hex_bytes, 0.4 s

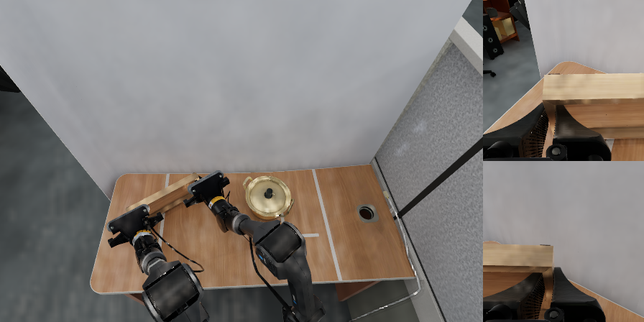R -142 871 515, -53 30 79, 83 -1 56, 9. L -344 872 374, -50 46 73, 83 1 55, 8. Camera 998, 1 82 57, 100 -1 0

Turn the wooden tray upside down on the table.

74E8027807E187C7FDEF07467F27977E29A17F1FFF
